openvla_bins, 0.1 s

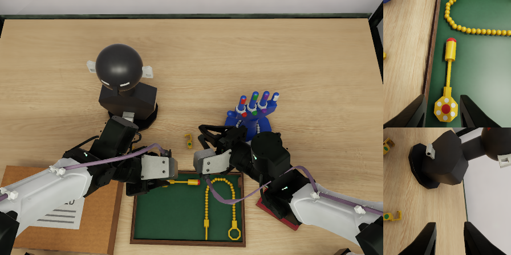R 29 15 794, -73 -44 52, 4 -79 -61, 26. L -65 118 839, 66 25 70, 5 92 -38, 32. Camera 871, 1 -40 -92

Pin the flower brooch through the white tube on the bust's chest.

128 128 128 128 128 128 72 128 128 128 128 128 128 92
